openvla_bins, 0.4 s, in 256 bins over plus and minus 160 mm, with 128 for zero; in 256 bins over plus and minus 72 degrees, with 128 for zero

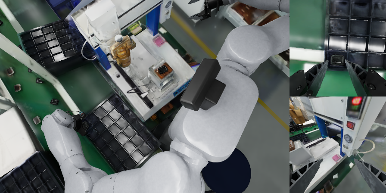R 222 -422 922, -81 11 58, 6 -96 26, 82. L -329 153 1003, 10 16 98, 71 68 -18, 45. Camera 1010, 0 -27 -96

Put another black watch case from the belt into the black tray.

128 128 128 128 128 128 254 106 122 119 138 116 82 165
